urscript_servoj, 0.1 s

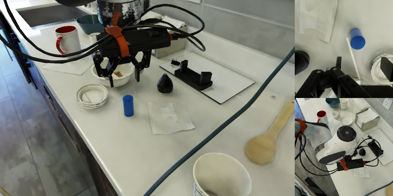R joints 16 -9 -38 -151 1 147 -73, 414 -145 107, 8 8 -99, -77 63 -1, 68. Camera 64 -426 406, 67 40 -63, 51 -86 -1
servoj([0.2741, -0.1590, -0.6660, -2.6288, 0.0132, 2.5661, -1.2794])
rq_move(58)

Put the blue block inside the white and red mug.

servoj([0.2418, -0.1459, -0.6329, -2.5987, -0.0933, 2.4978, -1.1649])
